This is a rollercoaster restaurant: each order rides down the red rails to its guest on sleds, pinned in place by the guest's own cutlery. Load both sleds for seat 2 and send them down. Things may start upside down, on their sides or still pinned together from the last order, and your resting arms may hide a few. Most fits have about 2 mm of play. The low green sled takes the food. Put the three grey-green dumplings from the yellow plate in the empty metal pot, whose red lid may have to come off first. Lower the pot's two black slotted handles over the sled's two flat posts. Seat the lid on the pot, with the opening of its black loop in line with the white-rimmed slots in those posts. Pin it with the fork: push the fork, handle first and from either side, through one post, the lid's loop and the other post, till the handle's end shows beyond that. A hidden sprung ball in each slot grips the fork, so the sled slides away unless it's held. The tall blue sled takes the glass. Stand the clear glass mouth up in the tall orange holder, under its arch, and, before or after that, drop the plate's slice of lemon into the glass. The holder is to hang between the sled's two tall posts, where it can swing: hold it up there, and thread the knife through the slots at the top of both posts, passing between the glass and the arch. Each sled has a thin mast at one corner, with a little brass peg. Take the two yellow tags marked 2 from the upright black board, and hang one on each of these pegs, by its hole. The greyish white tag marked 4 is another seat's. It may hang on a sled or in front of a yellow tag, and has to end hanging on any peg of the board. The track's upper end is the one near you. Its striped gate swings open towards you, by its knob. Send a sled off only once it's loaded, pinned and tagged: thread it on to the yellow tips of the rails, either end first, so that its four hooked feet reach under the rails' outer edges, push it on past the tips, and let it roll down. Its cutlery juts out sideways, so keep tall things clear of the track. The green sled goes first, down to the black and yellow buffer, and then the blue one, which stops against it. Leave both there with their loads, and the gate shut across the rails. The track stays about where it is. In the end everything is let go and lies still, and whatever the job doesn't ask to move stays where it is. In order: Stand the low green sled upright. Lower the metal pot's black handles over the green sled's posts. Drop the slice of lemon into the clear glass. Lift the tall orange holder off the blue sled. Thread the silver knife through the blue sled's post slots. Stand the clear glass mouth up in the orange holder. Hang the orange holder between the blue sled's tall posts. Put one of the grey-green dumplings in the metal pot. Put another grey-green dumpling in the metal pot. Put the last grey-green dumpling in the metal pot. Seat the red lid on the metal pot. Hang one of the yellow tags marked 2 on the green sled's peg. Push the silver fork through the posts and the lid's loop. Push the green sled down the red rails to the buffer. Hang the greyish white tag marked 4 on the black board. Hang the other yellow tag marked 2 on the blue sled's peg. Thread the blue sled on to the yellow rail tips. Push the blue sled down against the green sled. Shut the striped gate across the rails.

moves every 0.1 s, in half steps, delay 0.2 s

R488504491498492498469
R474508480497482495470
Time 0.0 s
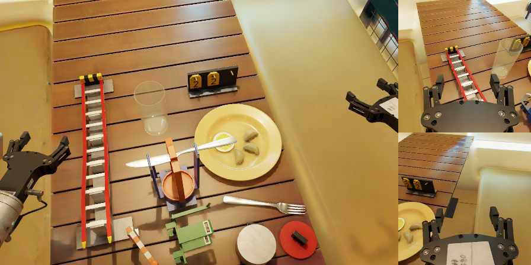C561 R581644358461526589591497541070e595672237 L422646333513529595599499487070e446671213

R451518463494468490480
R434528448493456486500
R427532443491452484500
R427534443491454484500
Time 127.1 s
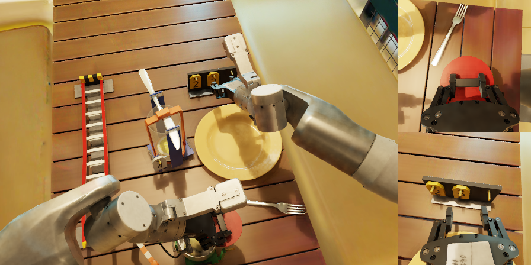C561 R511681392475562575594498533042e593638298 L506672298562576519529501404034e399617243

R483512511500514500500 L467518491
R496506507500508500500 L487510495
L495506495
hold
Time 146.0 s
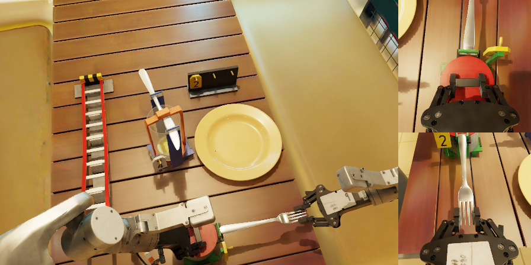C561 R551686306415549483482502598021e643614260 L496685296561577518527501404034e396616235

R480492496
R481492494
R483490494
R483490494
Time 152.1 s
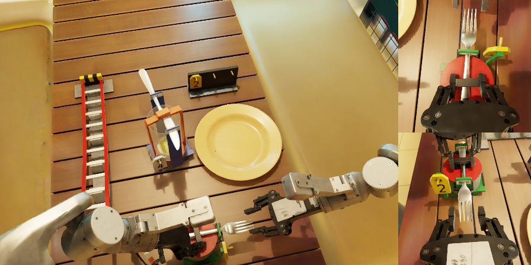C561 R525680302414548484482500598035e639621266 L496685296561577518527501404034e396616235

R527480547 L500480502
R511480543502508502500 L496462509
R504476546501514504500 L496442509
R492478543503518505500 L490424516
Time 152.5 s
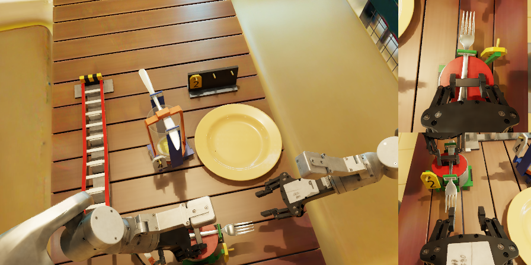C561 R530675309413547485483500598035e639619266 L497683295561577516526499404034e396615234

R483484529501518506500 L486420517
R485488513499512506500 L485436519
R482494508499512504500 L480438516
R475492509501516504500 L473432510
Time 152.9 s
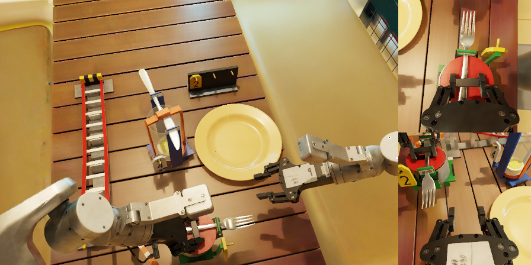C561 R528671317410544495495499600035e639619266 L495670296562577516526499404034e395611233

R479492503501512504500 L477440513
R478494499499512506500 L468444507
R471496502499516506500 L455442498
R472498496499510504500 L456450505
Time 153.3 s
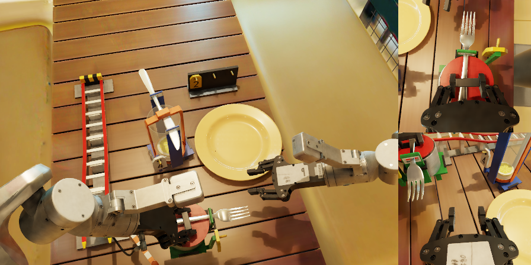C561 R524670319409541505505499600035e639619266 L491660296562577516526499403034e394607229

R467496491499508504500 L453458500
R462496494501512506500 L443460491
R468498489499510506500e495524497 L447468497
R465500484499508504500e492528498 L444478494
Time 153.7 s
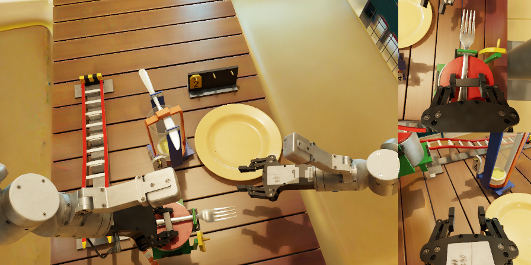C561 R518669320409538515515498599035e639621266 L482652293562577515525499403034e393604220

R458498487501510504500 L436484482
R465498484501508504500 L445488488
R465500484499508504500 L446496484
R458502485499510504500 L440500476
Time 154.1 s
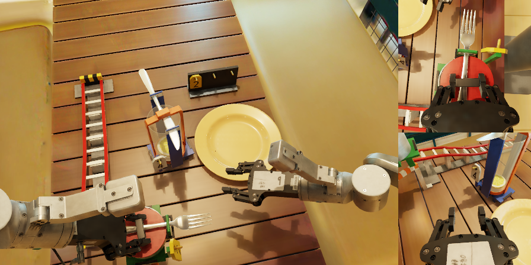C561 R511669318409535522523498597035e637626266 L471649290562577516526499403034e394601208

R463498482499506506500 L447504482
R461498481499506506500 L451512479
R454500484501510504500 L447520470e520468447
R465500482499506504500 L459516481e516470463
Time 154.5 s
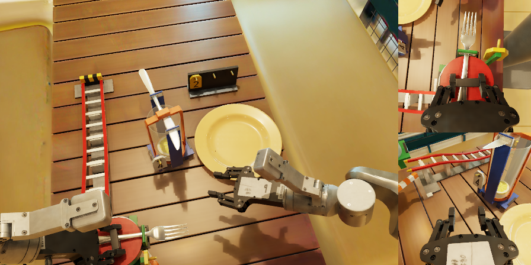C561 R504669317410533528530499595035e634631267 L462650285562577517526501403034e396599198

R465500482499506504500 L465522482
R464500488501510504500 L470528479
R463498482499506504500 L471524481
R482500488 L478522487
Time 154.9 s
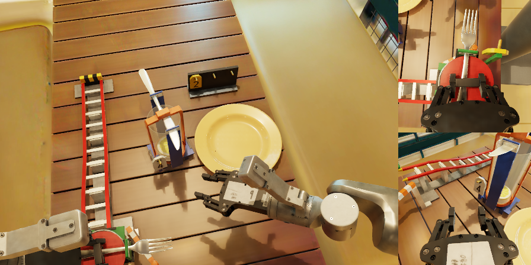C561 R497669315412530535537498593035e630637269 L454654280562577517525501403034e399595191

R493498494 L481522492
L483520494
L486516497
L490510498
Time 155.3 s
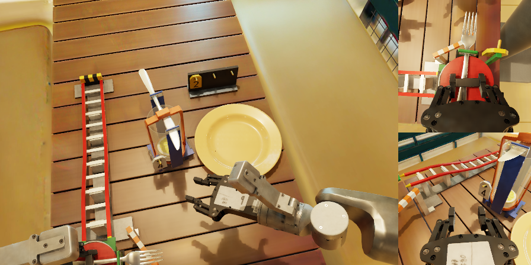C561 R494669314412529537538499592035e628640269 L451659277562577517526500403034e400593188

L491508502e502488502
L492506508e498490508
L494506511
L495506513
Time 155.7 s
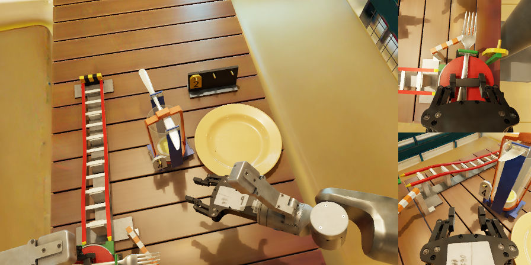C561 R494669313412529537538499592035e628640269 L449662276562577517526500404034e401592189

L495508513
L496504509
L499500506
L499496504
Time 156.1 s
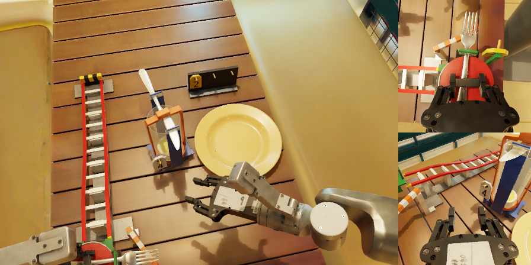C561 R494669313412529537538499592035e628640269 L448664278561577517526500404034e400592190

L497496503
L497496503
L497496503
L497498503
L497498503
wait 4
L502500502500494500490
L503502505500492500490
L508506502498494500490
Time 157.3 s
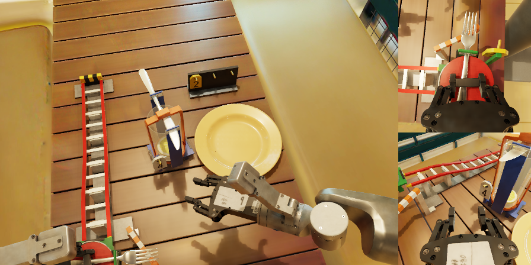C561 R494669313412529537538499592035e628640269 L448664279561577518527501404034e400592191

L508508500498494500490
L507506497
L505504495
L503502497
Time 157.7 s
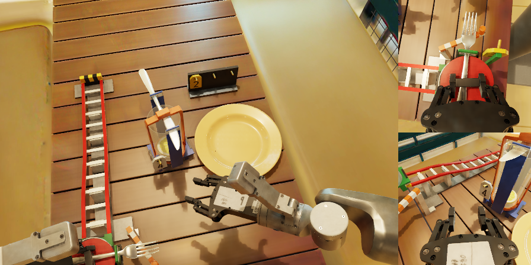C561 R494669313412529537538499592035e628640269 L449664280560577521532501405034e400592190

L503502497
L503502497
hold
hold
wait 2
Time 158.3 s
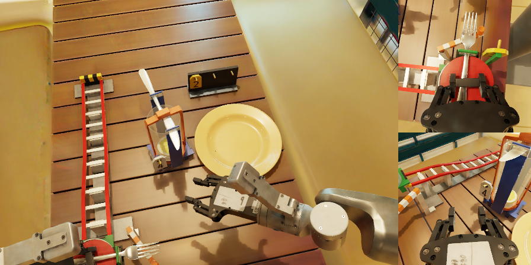C561 R494669313412529537538499592035e628640269 L449665280560577521532500405034e400592190

L499502504
L498502508
L497502514
L494502517
L493500521
L493500523498500500490
L492498527
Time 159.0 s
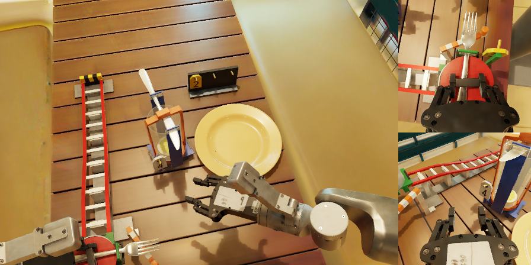C561 R494669313412529537538499592035e628640269 L449665282561577520532500405034e399593192

L492498529498500500490
L491498531496500499490
L491496533
L493496523
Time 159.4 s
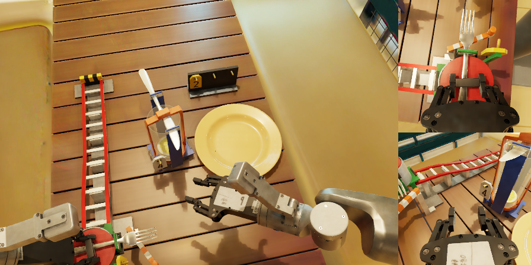C561 R494669313412529537538499592035e628640269 L448666286561577518532497405034e397596197

L495496521498500500490
L495496523
L494496525
L495496515
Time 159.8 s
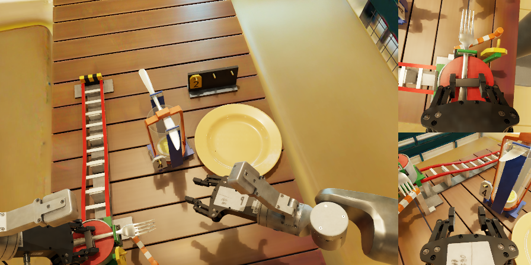C561 R494669313412529537538499592035e628640269 L447666290562577516532494406034e395598202

L495496515500500500490
L494494517
L494494519498500500490
L494496517
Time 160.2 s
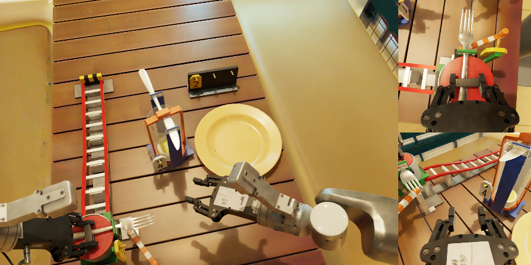C561 R494669313412529537538499592035e628640269 L446666292562577515532493406034e394600205

L496496518
L497496512
L498494508
L497496505
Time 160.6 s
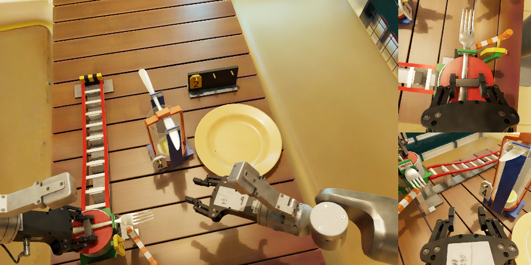C561 R494669313412529537538499592035e628640269 L445666295562577514532491406034e394601207

L497496505
L497496505
L499496504
L499496504
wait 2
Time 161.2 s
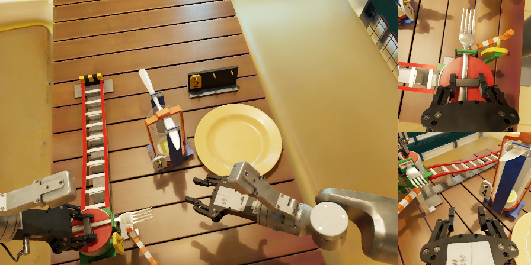C561 R494669313412529537538499592035e628640269 L445665295562577514532492406034e394601208

hold
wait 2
R474488498495490493465 L498500502500502500490
R445478498493482486465 L497500505500506500490
R447464509496484489477 L496500507
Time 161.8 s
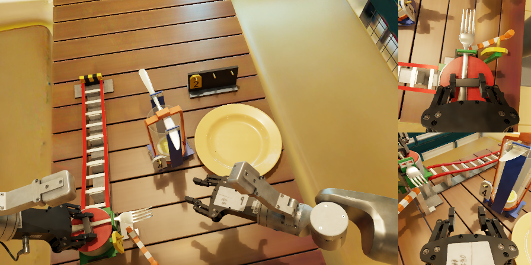C561 R493669313412532535537500593029e627641271 L445665295562577514532492406034e394602208

R445464508496484489500 L497500512
R439466507495482485500 L497500514
R445466506496484489500 L497500514
R445464508496484489500 L497500514
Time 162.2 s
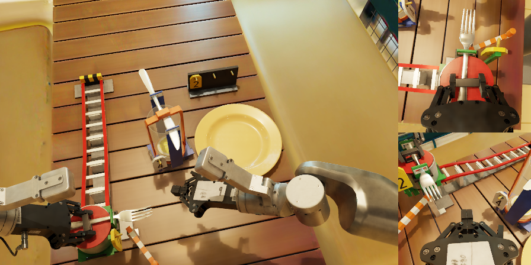C561 R482665312412543522525502597000e617642281 L444665297562577513530492405034e393603210

R439468507493482484500e415492559 L497502516
R443464508494484489500e423488551 L497502514
R439476507494488490500 L497502516
R435490508494488489500 L494502517
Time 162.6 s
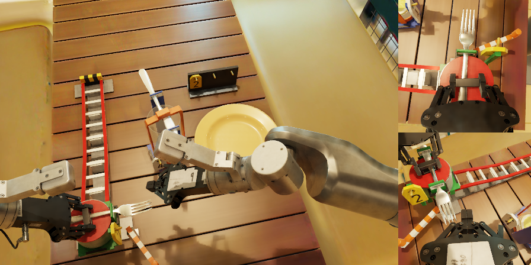C561 R471660312416553508513505599000e602641293 L444665300562577513530492405034e393604213

R452494502497490493500 L497502512
R464506504 L499500506
R466520505498498498500
R471518500e473490510
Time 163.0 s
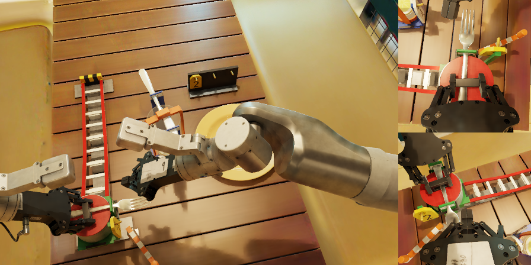C561 R461658313418558501506507600000e589638300 L443666303562577513530492405034e393605215

R477516503
R481516504
R481516502
R485514503
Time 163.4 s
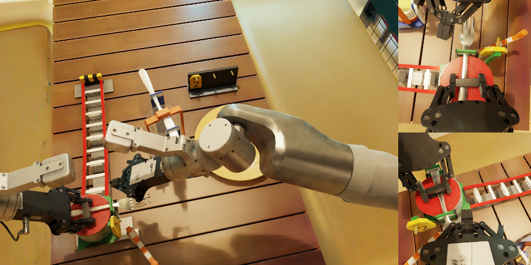C561 R455661314419559499505508600000e585637301 L443666303562577513530492405034e393605215

R489510502
R492510498
R493512496
R495514497
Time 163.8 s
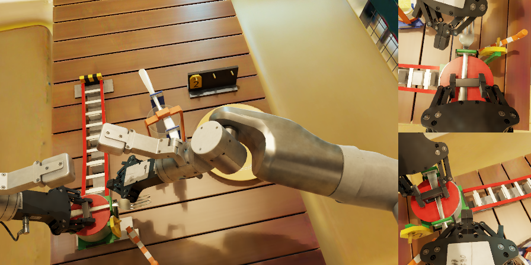C561 R452663314419559500505508600000e582637301 L443666303562577513530492405034e393605215

R494514499
R496510499
R498506500
hold
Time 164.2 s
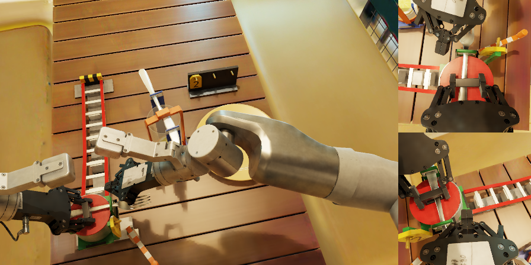C561 R451665313419559500505508600000e581638301 L443666303562577513530492405034e393605215

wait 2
L497502505
L495502511
L497502514
L497500512
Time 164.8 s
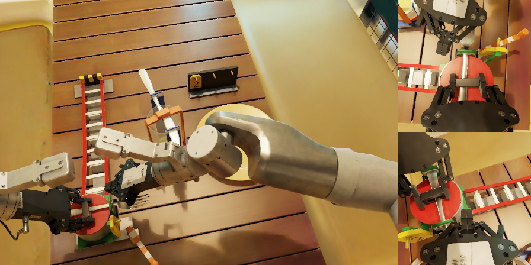C561 R451666313419559500505508600000e581638301 L443666303562577513530492405034e393605216

L498500508
L499502506
L498502508
L499504506
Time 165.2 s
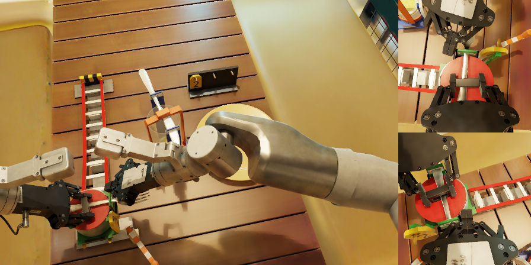C561 R451666313419559500505508600000e581638301 L442666305562577513530492405034e393606218

L500506502
L498506500
L498504500
L500504500
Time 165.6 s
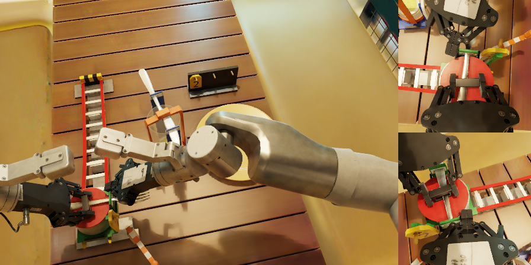C561 R451666314419559500505508600000e581638301 L442666306562577513530492405034e393607219

L500504498
L500504498
L500504498
L500504498
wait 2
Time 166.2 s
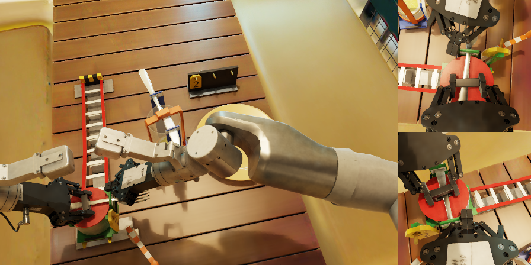C561 R451666314419559500505508600000e581638301 L442666307562577513530493405034e393607219

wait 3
L500500500500500500514
L500500500500502500510
L498478502500502500508
L497456503
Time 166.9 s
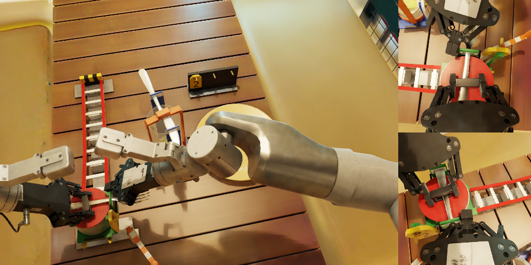C561 R451666314419559500505508600000e581638301 L442667306562577513530492405038e393607219

L482436506504498499500
L467432501505496497500
L471456502505494497500
R506496499 L469478501511488488500
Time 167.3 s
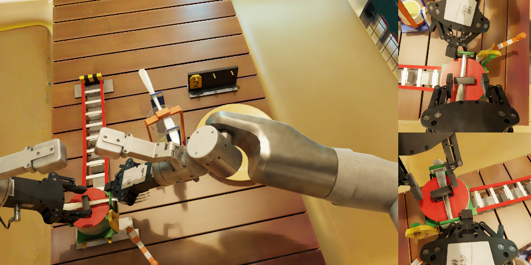C561 R451666314419559500505508600000e581638301 L441659306563576512529492405043e393606218

R511492498 L462488498517482479500
R533472501 L453500492513478480500
R550456505 L463504492510482482500
R555446510 L469504493512486482500
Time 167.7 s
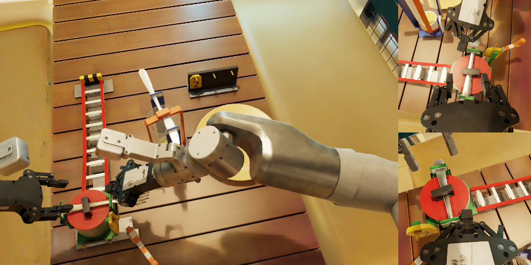C561 R453665312419559499504509600000e583638301 L434653306570567525537497407043e393603211

R551466509508516502500 L463504492513482480500
R550486507509528504500 L457504492515478477500
R549502490505530507500e548540459 L455506490516476475500
R550502495507532508500e546534459 L455508490514478474500
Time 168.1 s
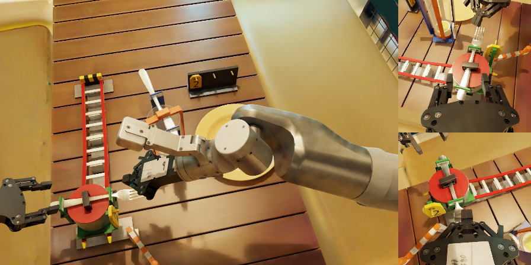C561 R463657314419558507512505599000e591638299 L428652306575552541547500412043e395599204

R531502497505518503500 L471510492507488485500
R524502493502514502500 L487510495
R530498503505522503500
R529502496503520503500
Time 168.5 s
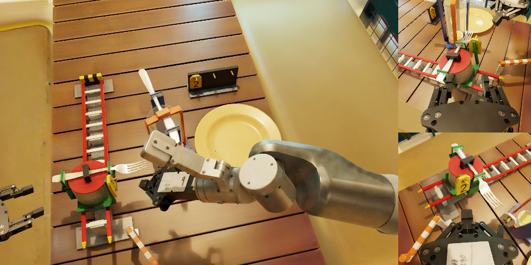C561 R470658313420555523529502596000e598645292 L422653304576538553557500418043e396597200

R517502496502510502500e517504489
R514500501502508502500e516498493
R518500504504510501500
R518500500503510503500
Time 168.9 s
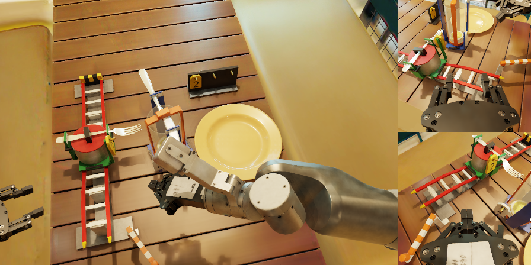C561 R475658312422552533540501592000e601648288 L421653304576538553557500418043e396597200

R516502500502510502500
R516504500502510500500
R515500499502510500500
R512500501502508500500
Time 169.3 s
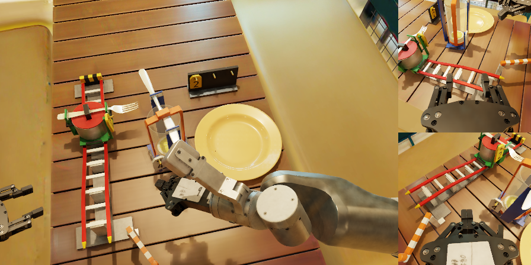C561 R478658312424551540546500589000e603649285 L421653304576538553557500418043e396597200

R506500501
R503500503
R503500503
R503500503
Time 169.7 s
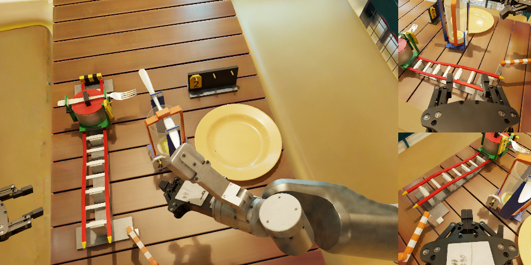C561 R479658312425550543550500587000e603651284 L421653304576538553557500418043e396597200

R503500503
hold
hold
hold
